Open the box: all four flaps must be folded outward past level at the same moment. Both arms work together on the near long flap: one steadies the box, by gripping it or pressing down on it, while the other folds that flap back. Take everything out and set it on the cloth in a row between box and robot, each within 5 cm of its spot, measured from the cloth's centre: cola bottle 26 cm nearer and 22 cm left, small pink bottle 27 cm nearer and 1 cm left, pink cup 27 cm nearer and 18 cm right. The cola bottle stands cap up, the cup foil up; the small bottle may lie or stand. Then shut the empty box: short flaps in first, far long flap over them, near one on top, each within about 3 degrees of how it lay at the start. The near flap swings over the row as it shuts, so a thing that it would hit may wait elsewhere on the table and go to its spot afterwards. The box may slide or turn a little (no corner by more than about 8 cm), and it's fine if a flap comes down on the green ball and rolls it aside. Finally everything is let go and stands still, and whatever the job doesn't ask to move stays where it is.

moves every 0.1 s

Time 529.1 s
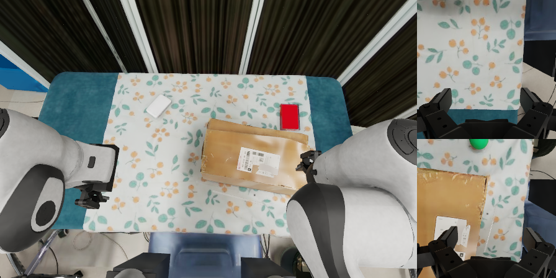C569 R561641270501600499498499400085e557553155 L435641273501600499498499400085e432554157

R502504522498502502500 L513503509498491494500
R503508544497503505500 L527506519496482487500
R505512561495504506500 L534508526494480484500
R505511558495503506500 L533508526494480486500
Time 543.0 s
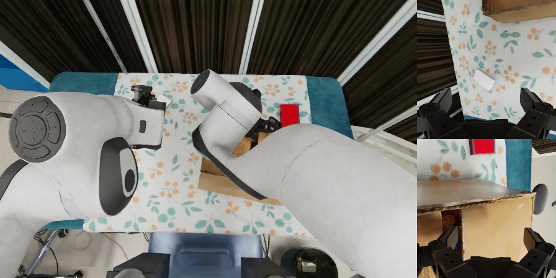C569 R552666314566574487573433487085e547557226 L463625314509587549484550415085e452552167

R514517497
R510513498
R506508500
R504495501
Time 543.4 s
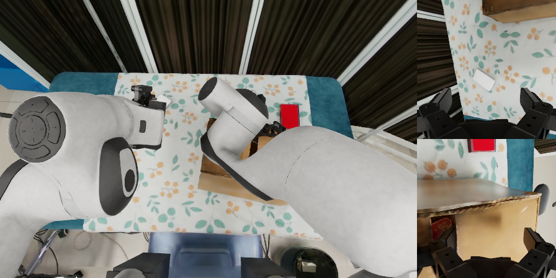C569 R556670313566574487573433487085e548557226 L463625314509587549484550415085e452552167

R506486500
R510468498
R512457495
R516451493
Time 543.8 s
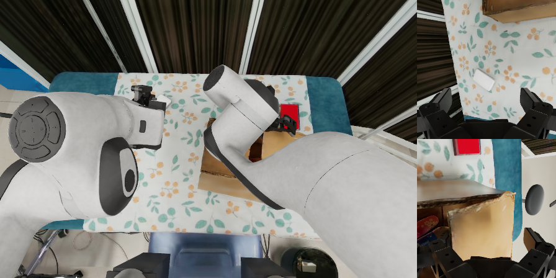C569 R560656313566574488573433487085e550553219 L463625314509587549484550415085e452552167

R519453491
R527458490
R532461489
R539468487
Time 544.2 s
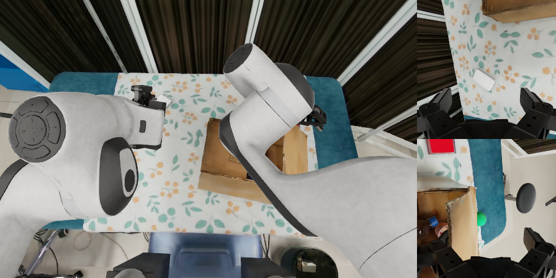C569 R572638308566574487573433486085e554549207 L463625314509587549484550415085e452552167

R543473487
R548484486
R549491487
R549502487
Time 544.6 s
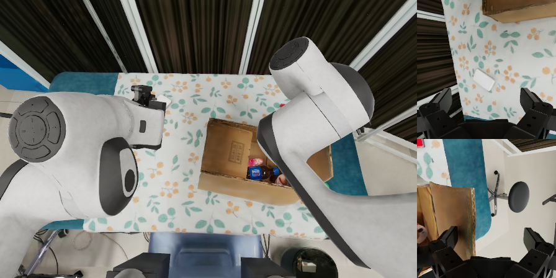C569 R592632303566574487573433486085e557547197 L463625314509587549484550415085e452552167

R548507488501500501500
R524514492506505506500
R502516496511509511500
R479516499514513515500
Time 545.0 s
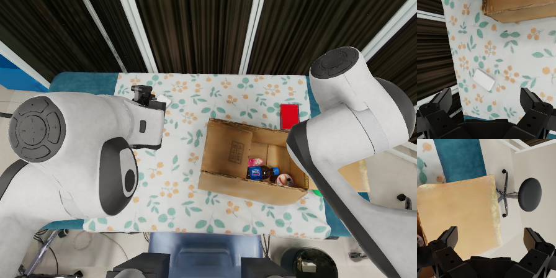C569 R599637300556582489578443472085e559546193 L463625314509587549484550415085e452552167

R475517499514516516500
R474518500513518517500
R474518500512518518500
R474517500510518518500
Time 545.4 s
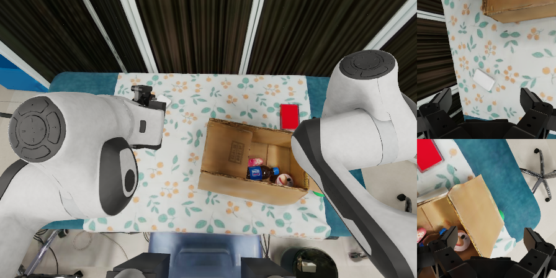C569 R589644299532595494577471443085e560546190 L463625314509587549484550415085e452552167

R474517499509519518500
R472518500508520518500
R472517501507520519500
R473516500505520519500
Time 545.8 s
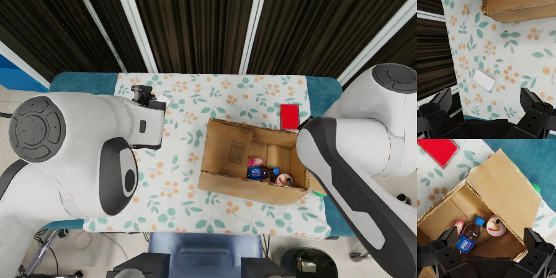C569 R578651299505600499560496420085e561546188 L463625314509587549484550415085e452552167

R473516501504519520500
R473517502503519520500
R473517502502520520500
R474516502499520520500
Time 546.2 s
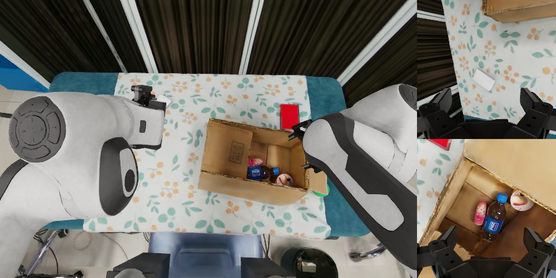C569 R567658298476597504533512406085e562546190 L463625314509587549484550415085e452552167

R472516502498519520500
R473517503497518520500
R474517503497518520500
R474516503495517521500
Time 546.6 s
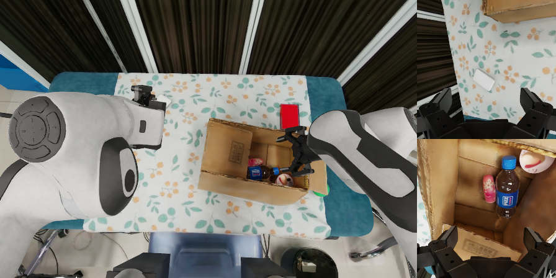C569 R556664298451587509502511401085e563547195 L463625314509587549484550415085e452552167

R474515502494517521500
R474519503494513518500
R474523504495510515500
R475531506497506508500
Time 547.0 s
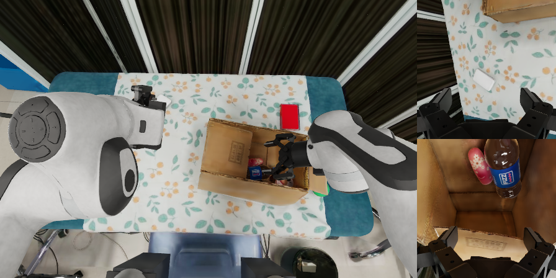C569 R545673298433574512483500401085e562548205 L463625314509587549484550415085e452552167

R477534508500502502500
R477530508
R477524508
R488507507
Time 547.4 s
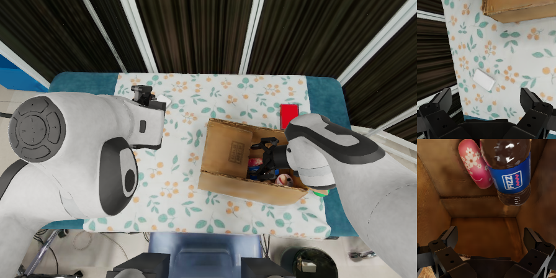C569 R536684300433573512482500402085e559551214 L463625314509587549484550415085e452552167

R494494505
R499476503
R500468499
R497457499
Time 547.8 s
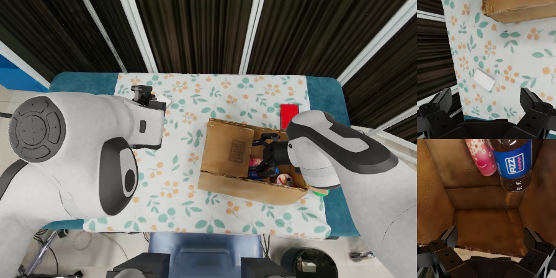C569 R535675301433573513482501402085e559549207 L463625314509587549484550415085e452552167

R493450500
R485449503
R479451504
R469459506
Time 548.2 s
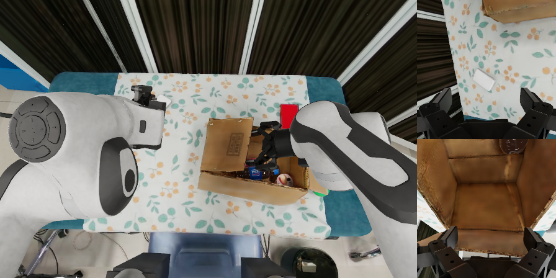C569 R528654302433573513482501402085e561546193 L463625314509587549484550415085e452552167

R463463507
R456471509
R454476511
R450485512
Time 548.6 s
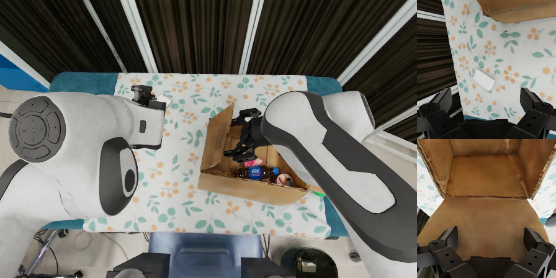C569 R510642305433573512482501402085e559546190 L463625314509587549484550415085e452552167

R448492512
R449503513
R452509513499501500500
R487511508493504492500
